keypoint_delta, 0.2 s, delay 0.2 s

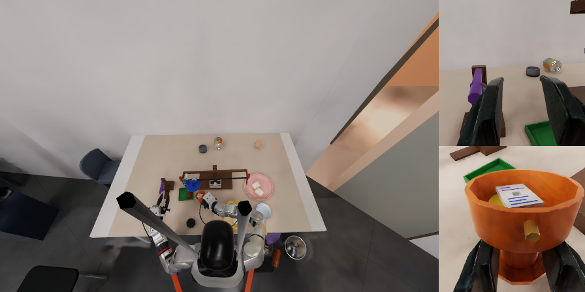R -106 1013 389, -69 48 54, 62 0 79, 32. L -314 925 375, 18 -23 96, 98 -2 -19, 32. Camera 1077, 0 78 63, 100 0 0

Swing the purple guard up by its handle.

R500499500520501525480501474 L488519499471492507478490494
